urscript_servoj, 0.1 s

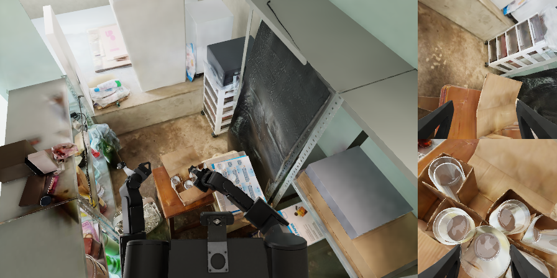R joints -28 10 49 -90 -22 11 61, 433 60 89, 41 48 -78, 84 -52 12, 49. L joints 6 -17 11 101 58 21 -49, 478 319 144, 85 -23 -48, 22 -67 71, 66. Camera -110 39 1289, 55 -3 -84, -3 -100 2
servoj([-0.4900, 0.1728, 0.8511, -1.5640, -0.3902, 0.1858, 1.0720]) # right
rq_move(130) # right
servoj([0.1101, -0.2933, 0.1892, 1.7585, 1.0191, 0.3727, -0.8623]) # left
rq_move(88) # left

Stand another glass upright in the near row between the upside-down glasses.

servoj([-0.4666, 0.1568, 0.8198, -1.5600, -0.3979, 0.1275, 1.0775]) # right
rq_move(158) # right
rq_move(86) # left
